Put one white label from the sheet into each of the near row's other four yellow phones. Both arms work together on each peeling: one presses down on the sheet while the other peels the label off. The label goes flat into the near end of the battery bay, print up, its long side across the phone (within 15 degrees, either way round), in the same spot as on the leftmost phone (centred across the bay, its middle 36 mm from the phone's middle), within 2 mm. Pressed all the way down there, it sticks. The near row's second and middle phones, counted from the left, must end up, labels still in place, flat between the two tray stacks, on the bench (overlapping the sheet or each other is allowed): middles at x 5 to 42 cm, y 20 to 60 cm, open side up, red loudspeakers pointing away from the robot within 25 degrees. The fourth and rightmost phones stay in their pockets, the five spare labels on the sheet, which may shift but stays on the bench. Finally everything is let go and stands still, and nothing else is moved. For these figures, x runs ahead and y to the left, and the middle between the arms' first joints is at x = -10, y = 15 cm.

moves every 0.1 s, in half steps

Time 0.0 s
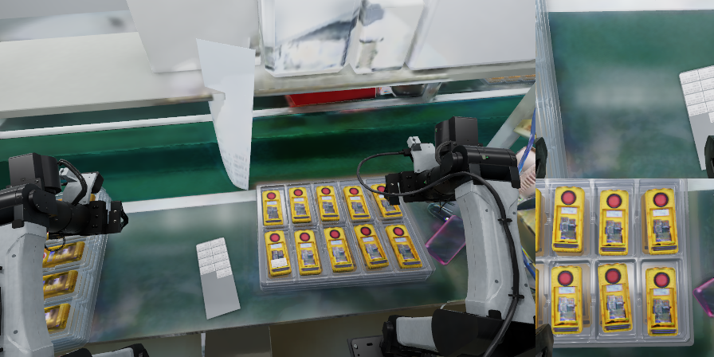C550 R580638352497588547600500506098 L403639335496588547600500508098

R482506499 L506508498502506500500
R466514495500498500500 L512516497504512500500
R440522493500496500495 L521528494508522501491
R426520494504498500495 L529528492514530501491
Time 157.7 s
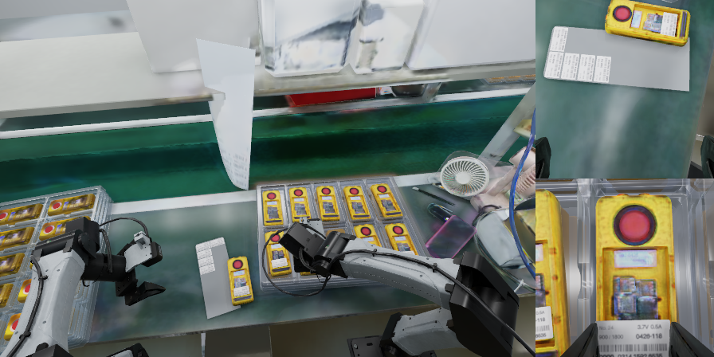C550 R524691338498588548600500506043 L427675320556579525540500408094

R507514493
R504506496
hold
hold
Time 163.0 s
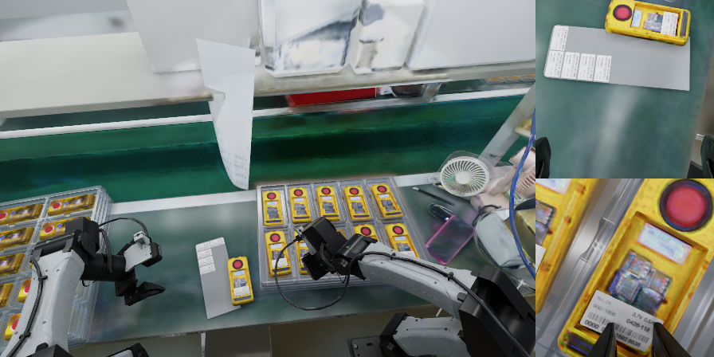C550 R526697337477590537584499554023 L427674320556579525540500409094

R486452505
R477454508502496504500
R477466506502496504500
R484478505
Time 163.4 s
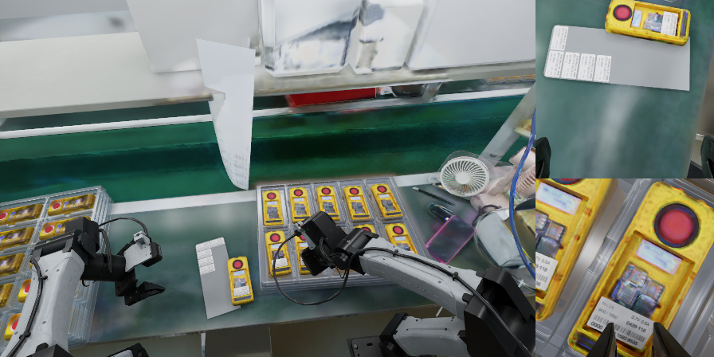C550 R525692338477590538584499554023 L427674320556579525540500409094

R488494501
R488500501
R486508501
R486514501502496504500
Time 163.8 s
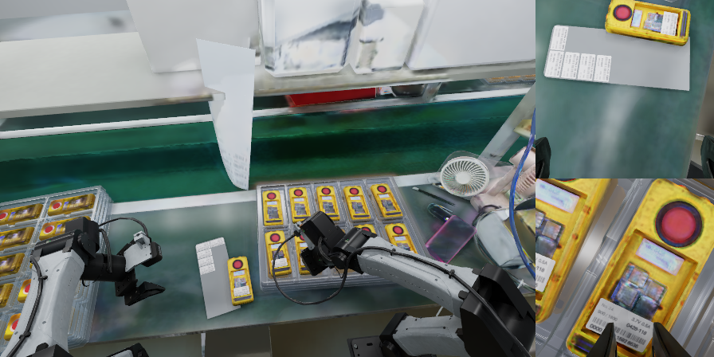C550 R525694338478590537584498554023 L427674320556579525540500409094

R488510501502496504500
R486508501502496506500
R484506503504496506500
R486504501504496506500
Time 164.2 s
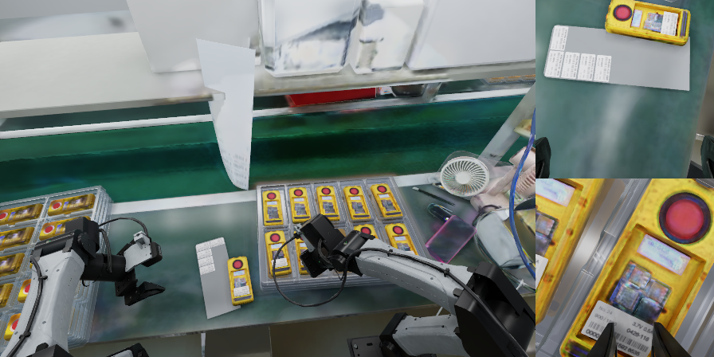C550 R525696338478590537584498554023 L427674320556579525540500409094

R488506501502496504500
R486506501502496506500
R486508501502496504500
R488508501
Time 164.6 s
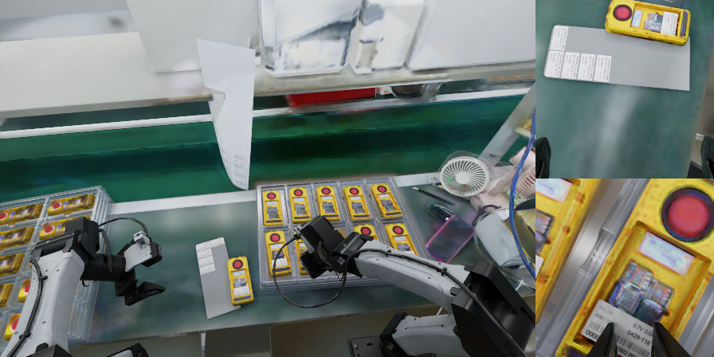C550 R525697338478590537584498554023 L427674320556579525540500409094

R488508501
R488508501
R488508501
R486508499
R488508501
R488508499
R486506499
R488508499
R488494499
R490480499
R490470501500506504500
R490460505498514502500
R488460519494528500500
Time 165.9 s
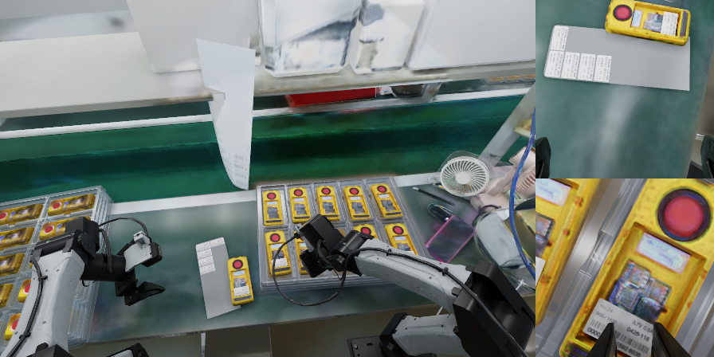C550 R525695339479590537586499551023 L427674320556579525540500409094

R487464533492540497500
R493484540490546495500
R497496536490548495500
R502498526492538497500
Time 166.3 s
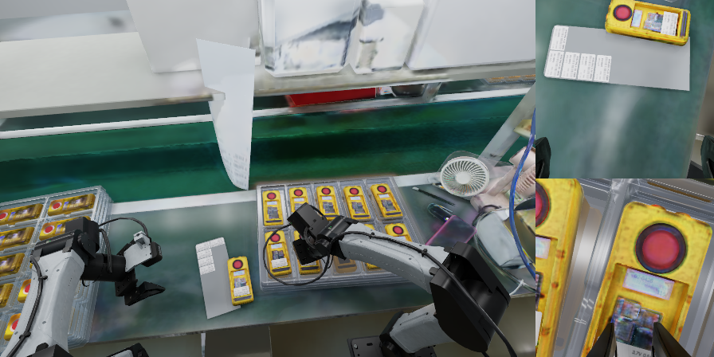C550 R523695344488593535594499533023 L427674320556579525540500409094

R502500520494540500500
R503500518494542500500
R501498514496534500500
R501498512496528500500
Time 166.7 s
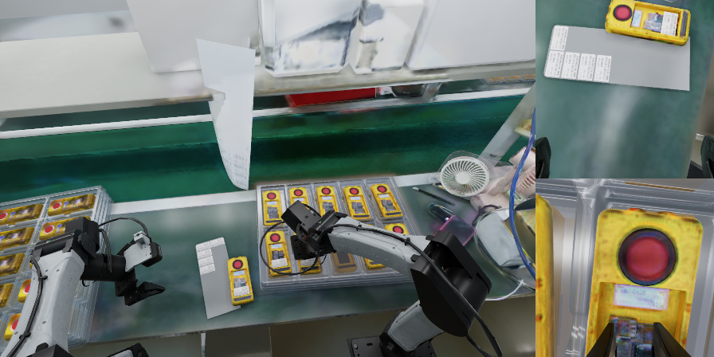C550 R523697346495594532598499517023 L427674320556579525540500409094

R501498508498524500500
R499496508500520500500
R497498508502514498500
R500502506502508498500
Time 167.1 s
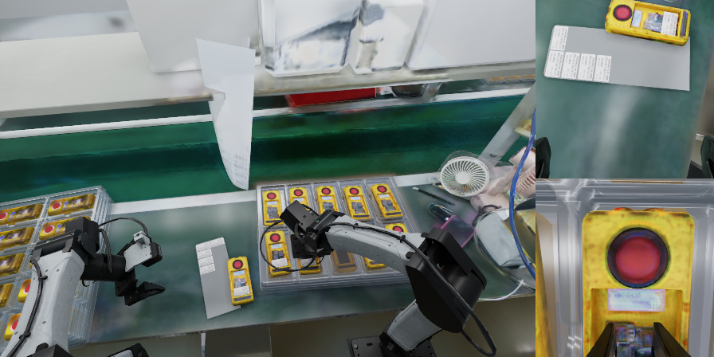C550 R524698346497595532600500510023 L427674320556579525540500409094

R500502506502506498500
R500504504
R500504504502502496507
R500504504502502496507
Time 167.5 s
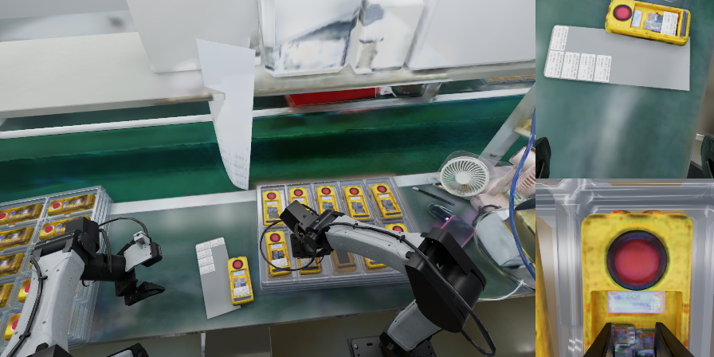C550 R523698347497595532600501508027 L427674320556579525540500409094

R502504504500502496522
R502506502500502496518
R504506498498502496519
R498506498498500498515
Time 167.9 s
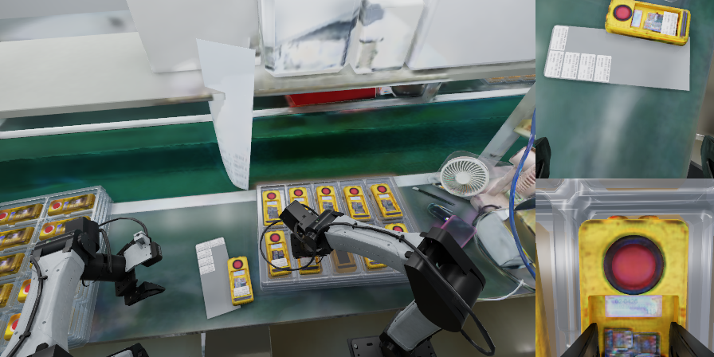C550 R524698347498594533600499507043 L427674320556579525540500409094

R498506498498500498514
R498506498498500498514
R498504498498500500514
R498504498498500500514
R498506498498500500514
R498506498498500500514
R498506498498500500514
R498504498498500500514
R500496498500500500514
R502488500502502502514
R504472500505502506514
R504456500509502509514
R504432500513502515514
R502408502518502520514
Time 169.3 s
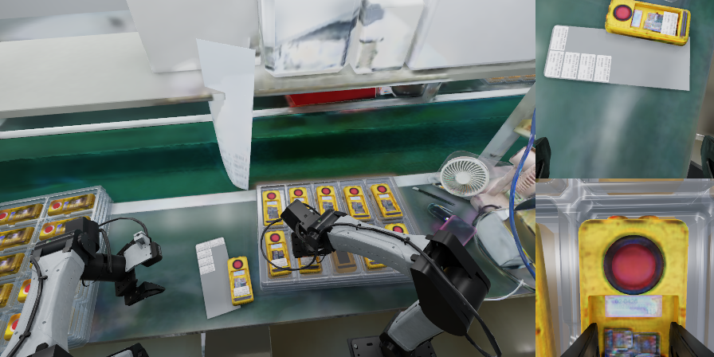C550 R524695347496593535600501507043 L427674320556579525540500409094

R475410514519500518514
R446422524515496513514
R433438533513496511514
R421456536509494507514
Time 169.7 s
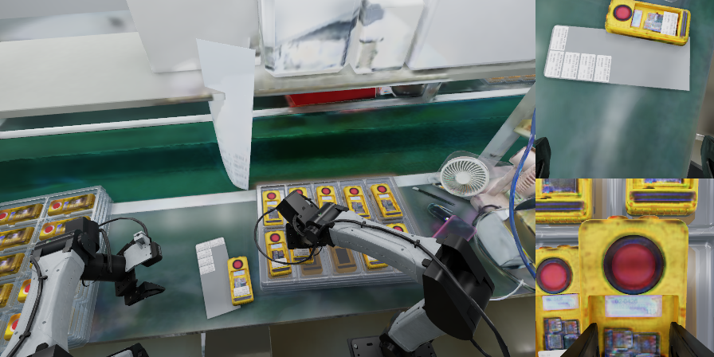C550 R517686350491591541599506509043 L427674320556579525540500409094

R421472534506494502514
R417476537504494500514
R415476537504494500514
R415474537504494500514
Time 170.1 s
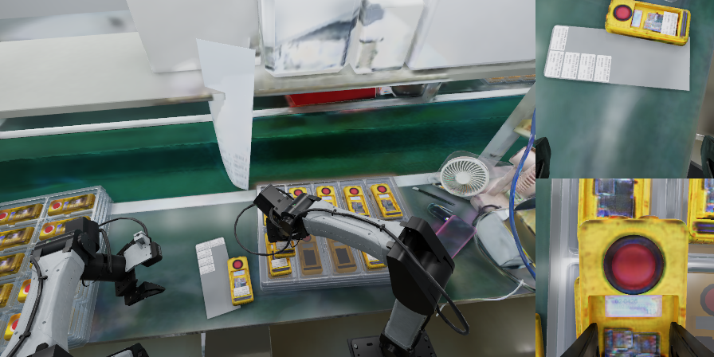C550 R504687356491591539599504512043 L427674320556579525540500409094

R421474534506494500514
R423474532504494498514
R423476532504494498514
R436474527504496498514
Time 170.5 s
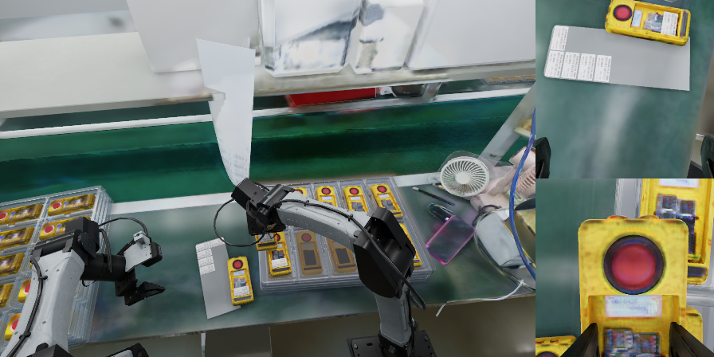C550 R491687362491591540599503515043 L427674320556579525540500409094

R438478525504494498514
R436478525502494496514
R429476528502494496514
R432480525502494496514
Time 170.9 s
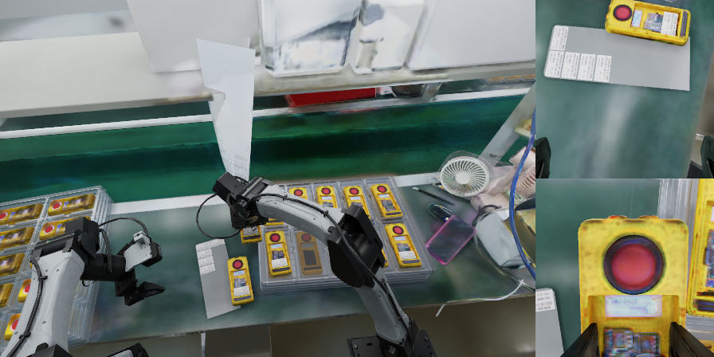C550 R480687367491591540598502517043 L427674320556579525540500409094

R445482516500494494514
R455484512500494494514
R461494511498494494514
R465506509498494494514
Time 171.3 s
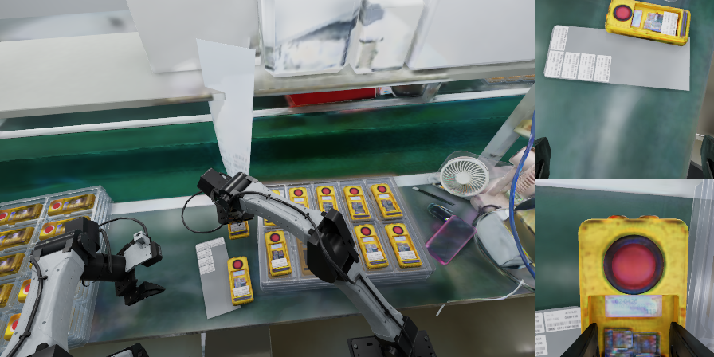C550 R470688372491591539598501519043 L427674320556579525540500409094

R478534504495494494514
R490556497493494493514
R499544492493496493514
R494540496494496500514
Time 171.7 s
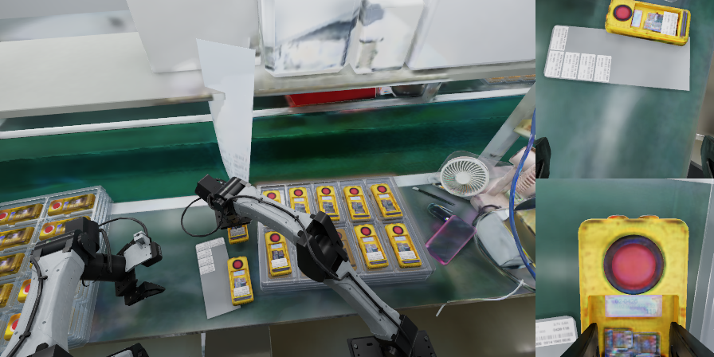C550 R469697372496593536598496520043 L427674320556579525540500409094

R488536499496496504514
R486526499498496506514
R486522501498496506514
R484520503499496508514
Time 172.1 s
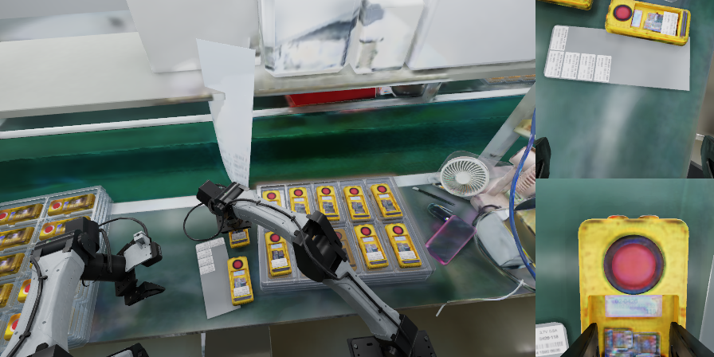C550 R469702371497594534598496520043 L427674320556579525540500409094

R486518503498496506514
R490520501498496506514
R488512503498496506514
R488508503500496506514
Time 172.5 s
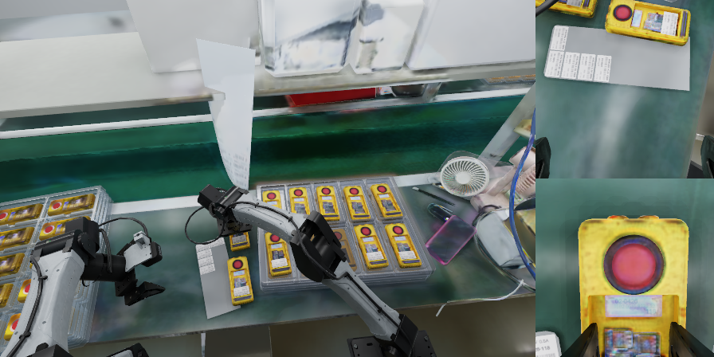C550 R469707371498594533598495520043 L427674320556579525540500409094

R488506505500496506514
R490508505498496506514
R492508503498496506514
R494510502498496504514
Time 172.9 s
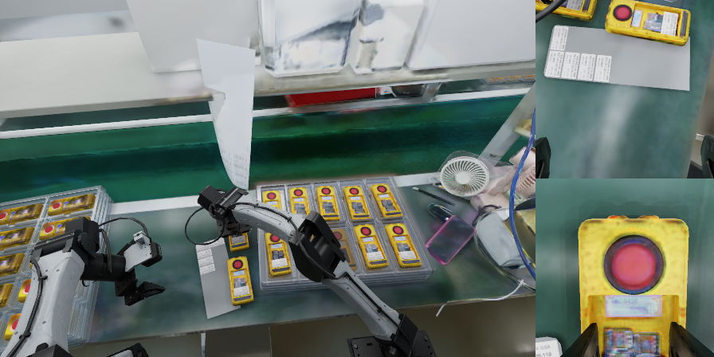C550 R468708371497594533598496520043 L427674320556579525540500409094

R492508501498496504514
R494504502498496504514
R494504502498496504514
R494504502498496504514
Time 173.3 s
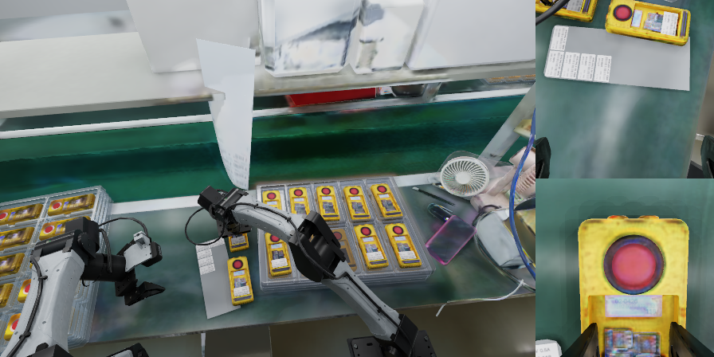C550 R468709371496594533598497520043 L427674320556579525540500409094

R494502500498496504514
R496504500498496504514
R496502500498496502514
R496504498498496502514
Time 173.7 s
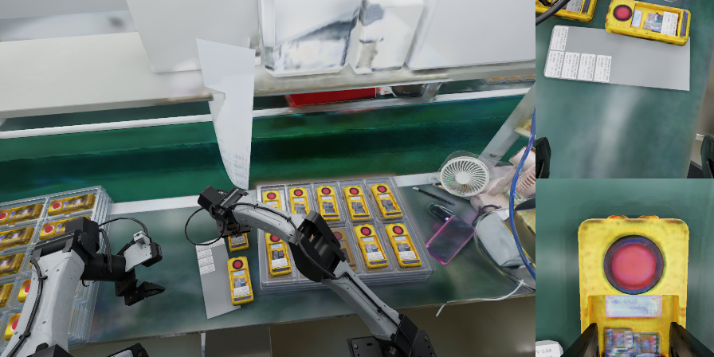C550 R468709371496594533598497521043 L427674320556579525540500409094

R496504498498498502514
R496502498498498502514
R498502498498498502514
R496502498498498502486
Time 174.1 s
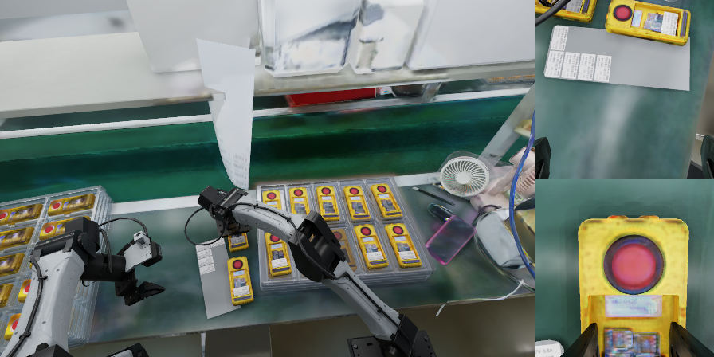C550 R467709371495594533598497522042 L427674320556579525540500409094

R498502498498498502486
R498502498498500502489
R506502496
R506502496
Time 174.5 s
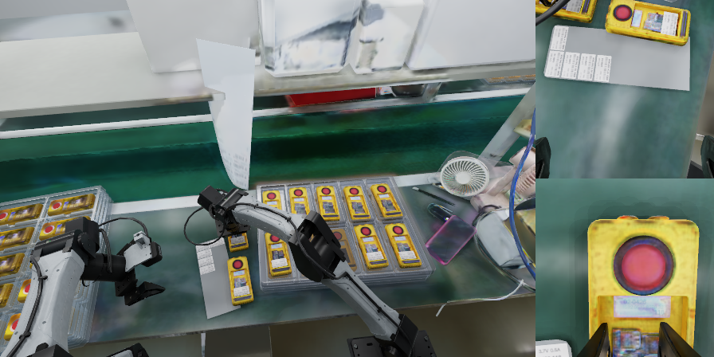C550 R466709371493594532597499522031 L427674320556579525540500409094

R506502496
R506502496
R506502496
R506502496
R506502496
R506502496
R506502496
R506502496
R506502496
R504490498
R504480498500500498500
R504460498502500498500
R502442498504500498500
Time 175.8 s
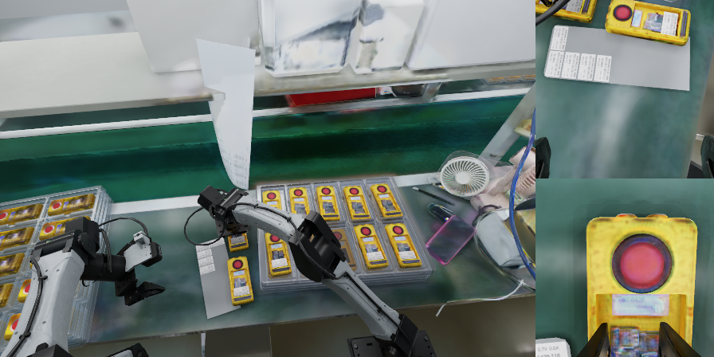C550 R467708371494595532597499523031 L427674320556579525540500409094

R506412496510500501500
R510388497514500503500
R532374480518496503500
R547348468524492506500
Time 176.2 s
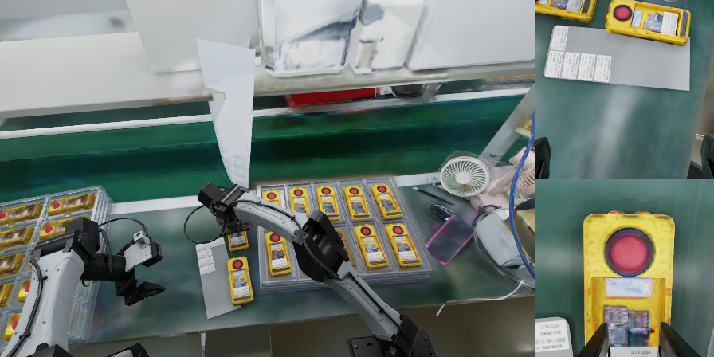C550 R468704370495595532597498523031 L427674320556579525540500409094

R534362475523494508500
R513368487529494512500
R509394491527494512500
R521422484522494506540
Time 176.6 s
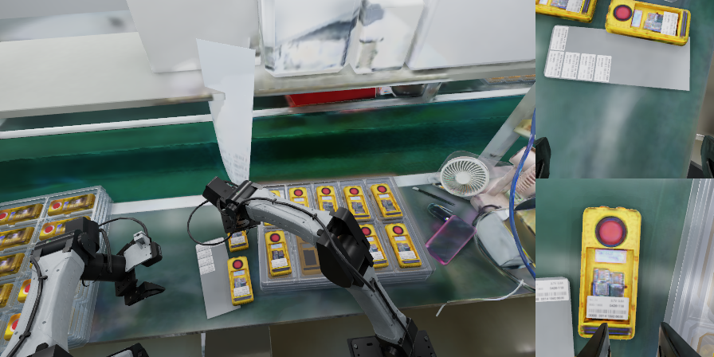C550 R475689364491592538596498527040 L427674320556579525540500409094

R519420485520494506540
R510414495521496510540
R506416496521496510525
R502428500517498509515
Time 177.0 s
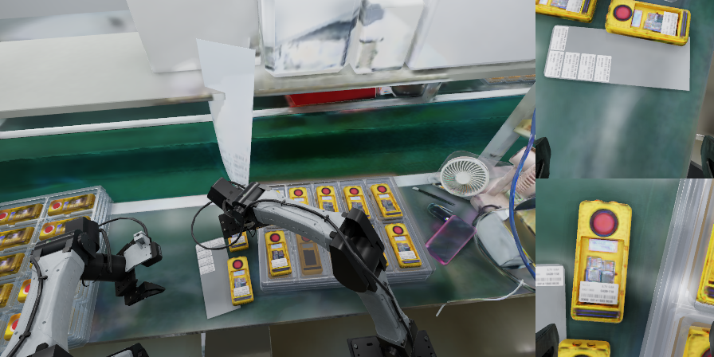C550 R478685362490591540595498530093 L427674320556579525540500409094

R498440502515500507500
R496446504513500507500
R498448504514502505500
R498448504514502505500
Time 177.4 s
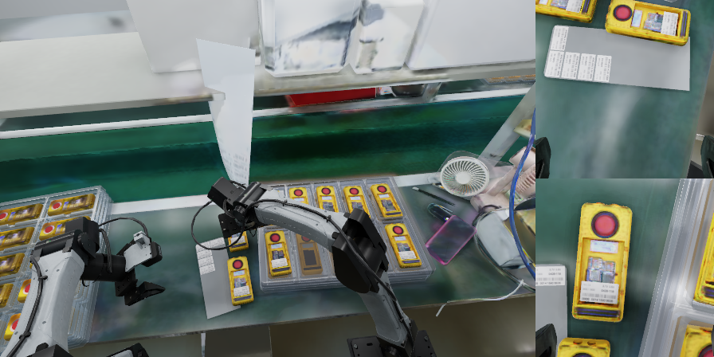C550 R478684362489590541595497530094 L427674320556579525540500409094

R498448504513502507500
R498452504511500507500
R498460504507502507500
R498478504506502504500
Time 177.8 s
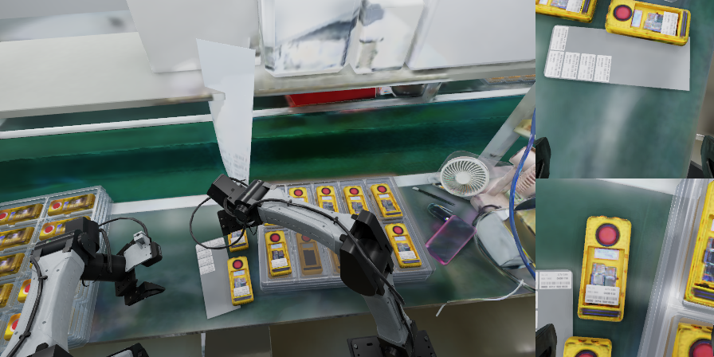C550 R478678362487588546595498530094 L427674320556579525540500409094

R498494504
hold
hold
hold
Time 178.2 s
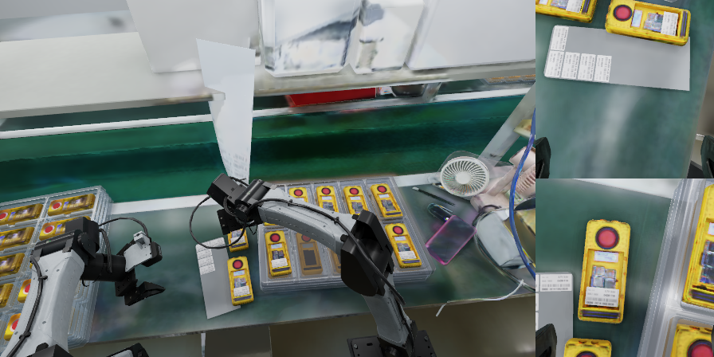C550 R478677362487588546595498530094 L427674320556579525540500409094

hold
hold
hold
hold
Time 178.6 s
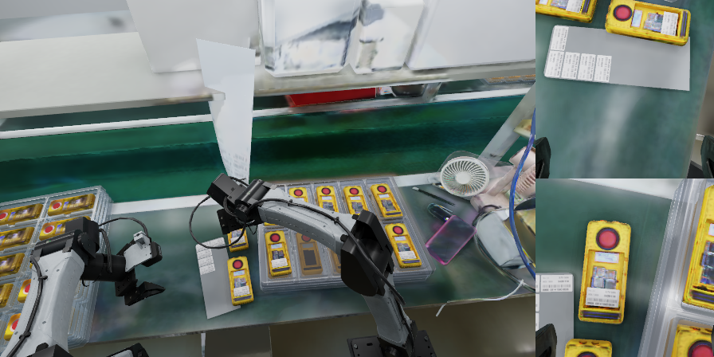C550 R478677362487588547595498530094 L427674320556579525540500409094

hold
hold
hold
hold
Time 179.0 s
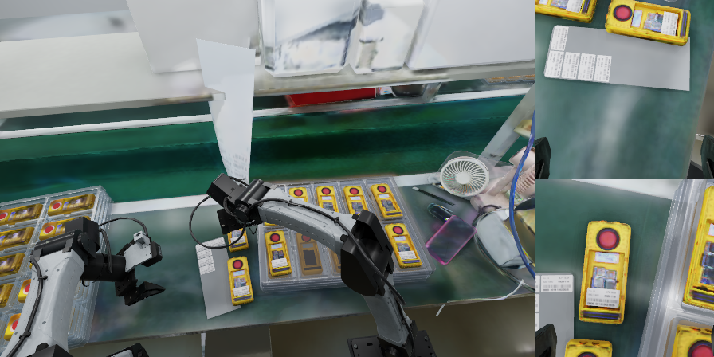C550 R478677362487587547595498530094 L427674320556579525540500409094

hold
hold
hold
hold
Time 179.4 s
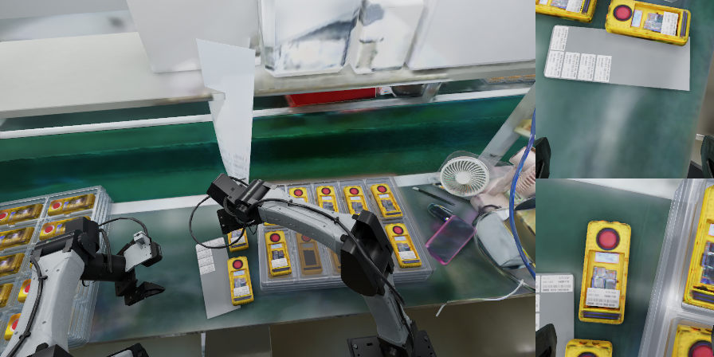C550 R478677362487587547595498530094 L427674320556579525540500409094

done
